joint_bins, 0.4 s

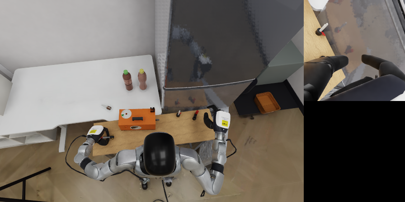R joints 45 -37 -36 -22 -15 -16 -7, 283 -313 221, 77 38 -52, 64 -35 69, 25, tips -19 103 187, -19 141 195, -18 101 111, -37 101 107, -57 105 101. L joints 20 50 28 41 41 -59 -17, 199 323 8, 0 -50 -87, 100 5 -3, 12, tips 9 106 187, 11 134 191, 12 102 112, 31 108 109, 50 113 101. Camera -112 24 1120, 46 -1 -89, -3 -100 -1

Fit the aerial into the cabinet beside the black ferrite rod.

128 128 128 128 128 128 128 68 128 128 128 128 128 128 128 128 128 128 128 128 128 128 128 146 135 141 95 84 142 87 0 128 128 128 128 128 128 128 128 128 128 128 128 128 128 128
